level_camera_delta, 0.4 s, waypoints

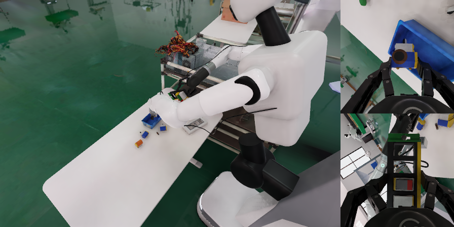R 62 704 864, -75 42 -51, 57 80 -20, 64. L -130 926 906, -15 81 57, -17 55 -82, 48. Camera 997, 0 71 70, 100 0 0

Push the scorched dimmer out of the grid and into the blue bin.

R500500500500500500484 L500515499500499500484
